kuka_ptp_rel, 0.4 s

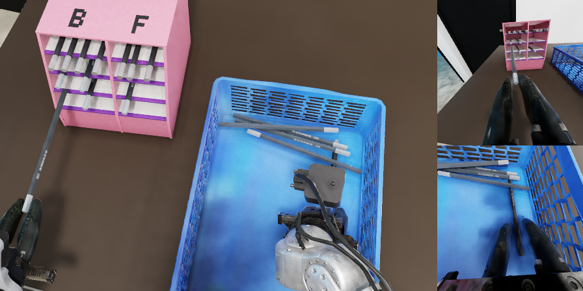R joints -46 -11 46 23 68 42 -57, 363 -64 22, 64 -15 -75, 11 -96 28, 19. L joints 40 38 11 -20 -37 -10 6, 228 290 106, 97 15 -18, 16 -99 1, 7. Camera 77 0 730, 43 14 -89, 30 -95 0

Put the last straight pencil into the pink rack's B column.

R: PTP_REL {A1 0.39, A2 0.28, A3 0.74, A4 1.90, A5 -1.17, A6 -1.87, A7 1.72}
R: GRIP(0.0)
L: PTP_REL {A1 -10.86, A2 3.56, A3 -1.36, A4 4.60, A5 -2.62, A6 7.63, A7 1.79}
L: GRIP(0.0)
